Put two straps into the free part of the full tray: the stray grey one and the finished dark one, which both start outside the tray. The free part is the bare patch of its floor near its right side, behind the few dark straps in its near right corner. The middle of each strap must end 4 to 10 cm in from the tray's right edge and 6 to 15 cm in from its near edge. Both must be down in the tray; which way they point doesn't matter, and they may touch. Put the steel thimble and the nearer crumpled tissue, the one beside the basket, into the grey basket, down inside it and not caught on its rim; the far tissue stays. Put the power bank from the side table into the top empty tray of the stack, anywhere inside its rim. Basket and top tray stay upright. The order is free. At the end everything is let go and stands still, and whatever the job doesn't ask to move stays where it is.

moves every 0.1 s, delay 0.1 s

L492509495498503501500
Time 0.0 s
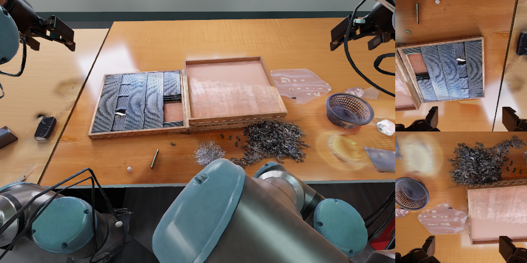C554 R597580375502587548400502501087 L412579377502587550400500504087

L484518490497505501500
L469535480494510503490
L457549473492514504490
L446562465490518505483
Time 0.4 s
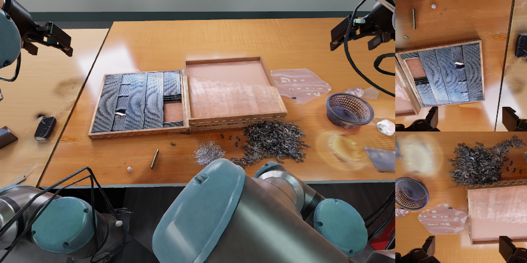C554 R597580375502587548400502501087 L409583375502588547400499508087

L438570461488520506483
L434575458487522506485
L432578456487523506486
L431579455487523506485
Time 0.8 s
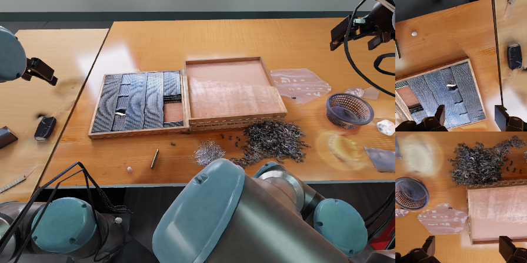C554 R597580375502588548400502501087 L395599366504592538403495524070

L430580454487523506486
L430580454486523506485
L430580454486523506486
L430580453486523506485
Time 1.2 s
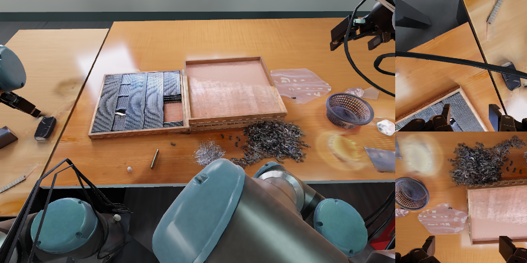C554 R597580375502588548400502501087 L378618356505596526410493543056

L430580453486523505486
L430581453486523506485
L430581453486523506486
L432583455486523506485
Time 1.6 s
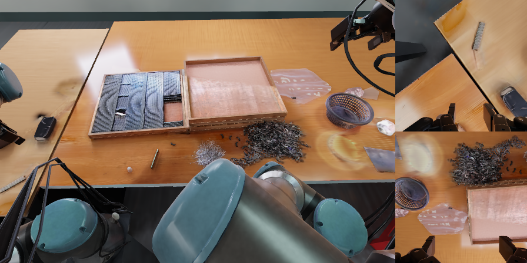C554 R597580375502588548400502501087 L361637345504599514420495560042

L433585456486523506486
L440584460490518504493
L446583464493512503493
L458570471496507501500
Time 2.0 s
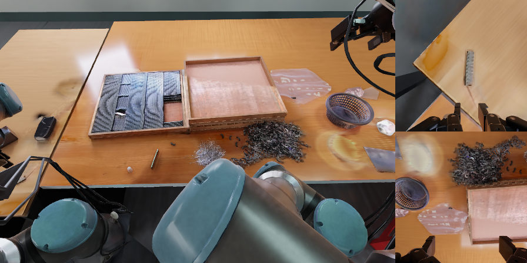C554 R597580375502588548400502501087 L345657335501600503432499574028

L468558477498503500500
L480539485
L488524491
L494513495
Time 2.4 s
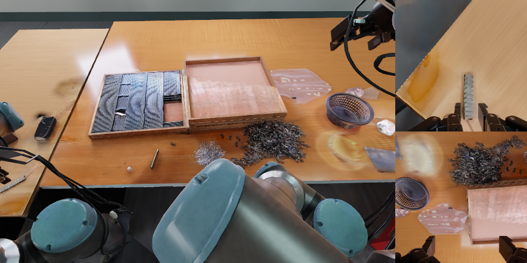C554 R597580375502588548400502501087 L336672330500600500435500576028

L497507497
L499503498
L499502499
hold
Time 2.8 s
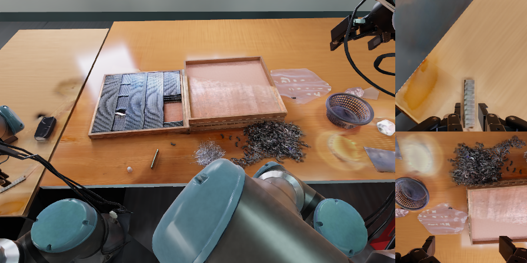C554 R597580375502588548400502501087 L335674329500600500435500576028

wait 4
L500503501
L500507502
L499510502500499501500
L499510502
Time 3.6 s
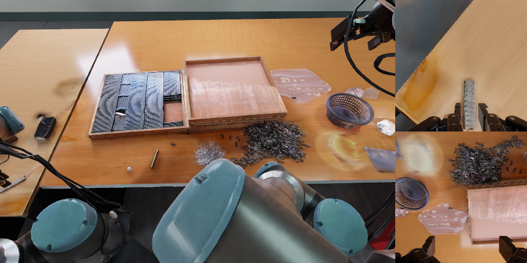C554 R597580375502588548400502501087 L335675329500600500435500576028

L499511501
L499512501
L499511501
L500511501
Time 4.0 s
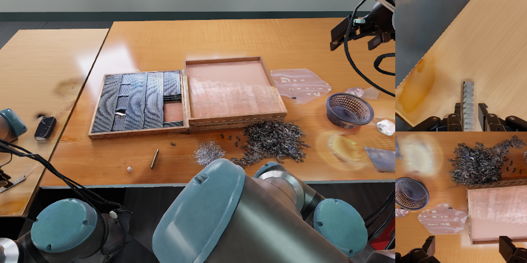C554 R597580375502588548400502501087 L334677329500600500435500576028

L500509500
L500508500
L500506500
L500505500
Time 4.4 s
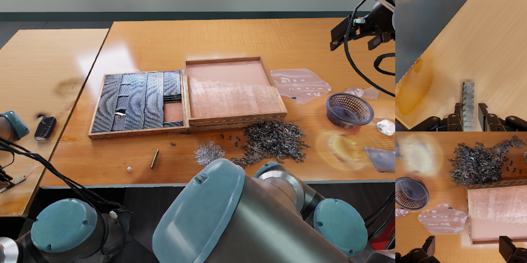C554 R597580375502588548400502501087 L334680329500600500435500576028

L500504500
L500503500
L500503500
L500503500
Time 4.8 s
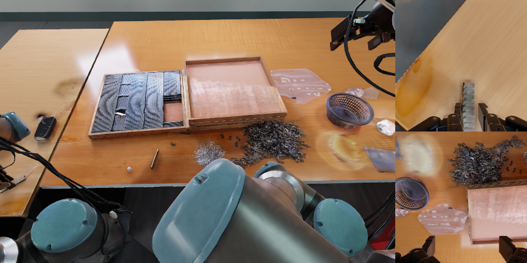C554 R597580375502588548400502501087 L334681329500600500435500576028

L500502500
L500502500
hold
L500501500
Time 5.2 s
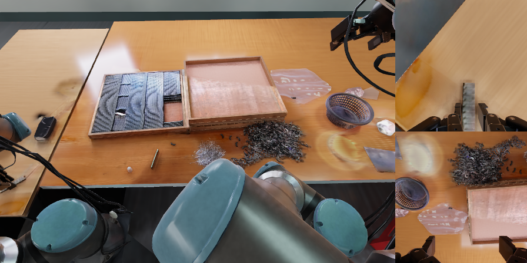C554 R597580375502588548400502501087 L334681329500600500435500576028

L500501500
L500501500
L500501500
L500501500
L500501500
L500501500
L500502500
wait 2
L500502500
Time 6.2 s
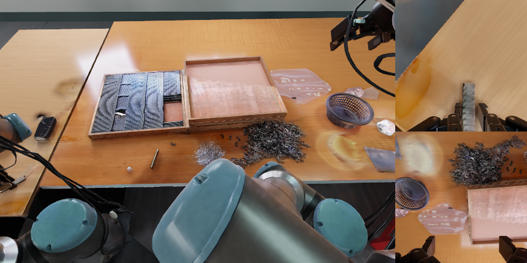C554 R597580375502588548400502501087 L334682329500600500435500576028

L500500500
hold
L500499500
L500498499
L501497499
L501496499
L500496500
L500497500500500500472
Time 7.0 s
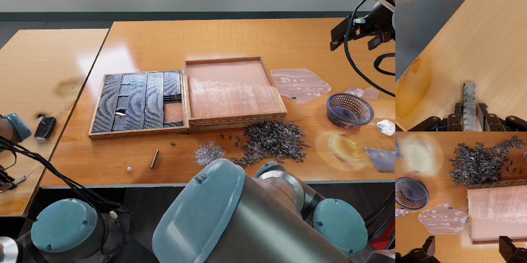C554 R597580375502588548400502501087 L334682329500600500435500576027

L499498500500500500472
L499498500500500500472
L499498501
L499499501500500500482
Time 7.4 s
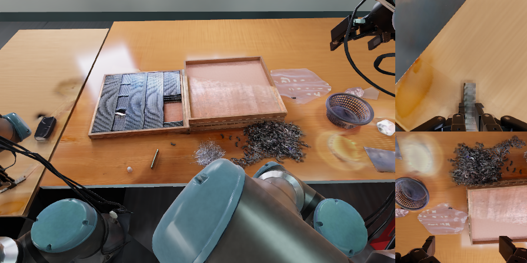C554 R597580375502588548400502501087 L335681329500600500435500576018

L499499500500500500482
L499500500500500500482
hold
L500488500
L500477500
L508457504500499500490
L515441508500498500490
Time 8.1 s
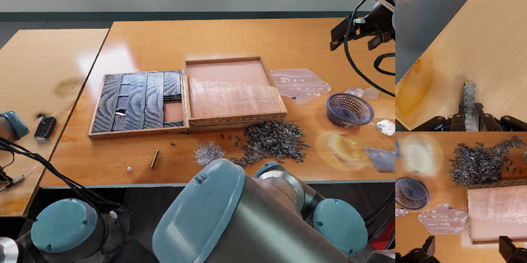C554 R597580375502588548400502501087 L334679329500600500435500576018

L537447521500493499490
L557459533500488498490
L574474543499485497490
L585487549499482497490
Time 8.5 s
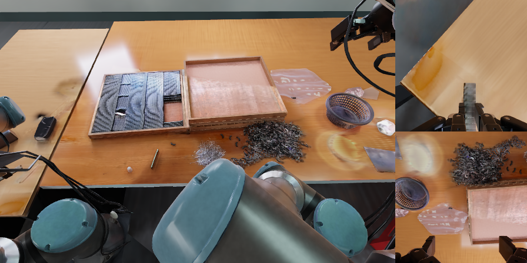C554 R597580375502588548400502501087 L341666334500600500431501572018

L592495551499482497490
L594499552498481497490
L595500552498481497490
L596501553498481496490
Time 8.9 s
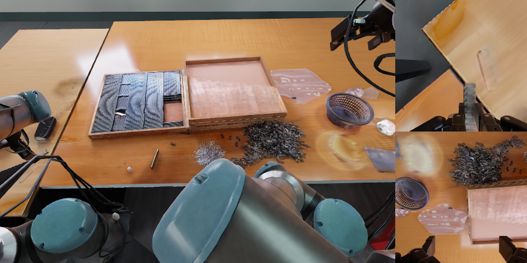C554 R597580375502588548400502501087 L362664346503600499421503561018

L596501553498481496490
L596502553499481496490
L596502553499481496490
L596502553499481496490
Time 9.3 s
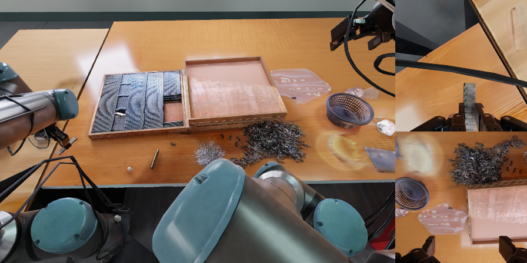C554 R597580375502588548400502501087 L385664360506600499412506548018

L596502553498481496490
L596501554498481497490
L596501554498481497490
L596501554499481497490
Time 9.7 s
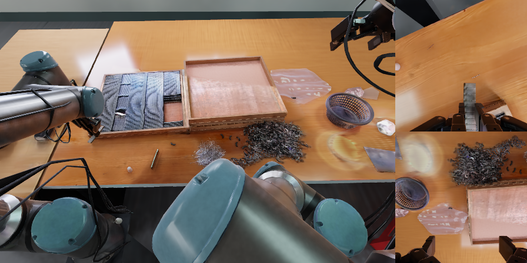C554 R597580375502588548400502501087 L407664373509600499406509533018

L596501555499480497490
L596501555499480496490
L596501555499481496490
L596501554499481496490
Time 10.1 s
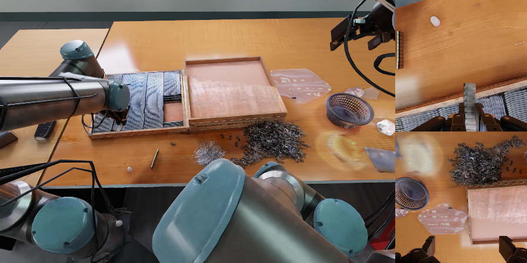C554 R597580375502588548400502501087 L430664386512599500402512517018

L596503554499482496490
L596504554498483497490
L591509551498484497490
L585513548499485497490
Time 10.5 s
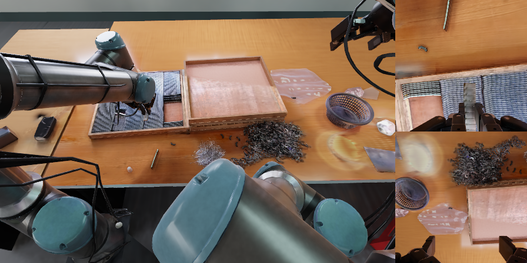C554 R597580375502588548400502501087 L452664400515599501401515502018

L569516538499489498490
L554517530499493499490
L536514519500496499490
L522510511
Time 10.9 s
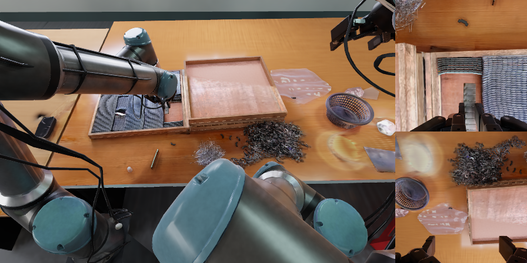C554 R597580375502588548400502501087 L470667410517599502402517492017

L512506506
L506504503
L503502501
L502501500
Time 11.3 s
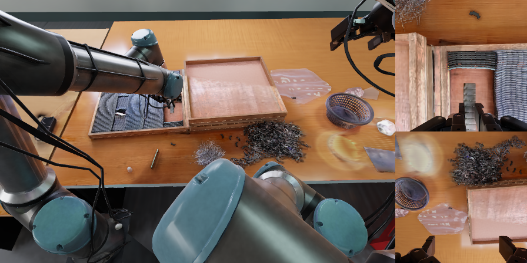C554 R597580375502588548400502501087 L474669412517599502402517491017

hold
hold
hold
hold
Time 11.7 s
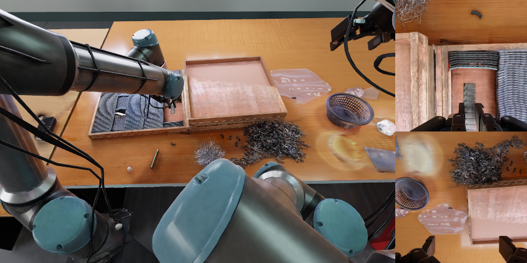C554 R597580375502588548400502501087 L474669412517598502402517491017

hold
L499508501
L499517502
L499523502
L498527502
L498525501
L498523500
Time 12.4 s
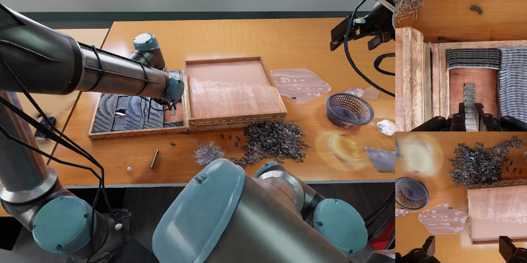C554 R597580375502588548400502501087 L474674412517598502402517491017

L499516500
L499511500
L499506500
L499504500
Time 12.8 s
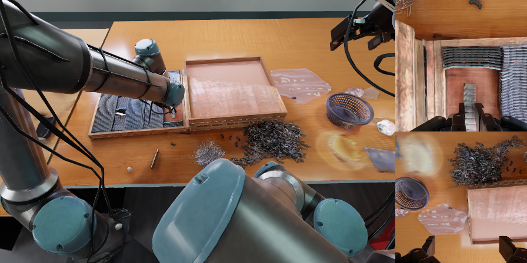C554 R597580375502588548400502501087 L474678412517598502402517491017

L499502500499500500514
L499501500499500500510
L499500500499500500510
L500500500499500500510
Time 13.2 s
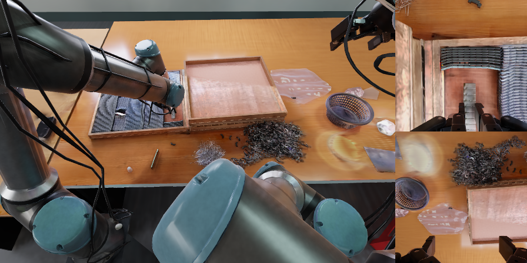C554 R597580375502588548400502501087 L474679412517599502402517491020

hold
hold
hold
hold
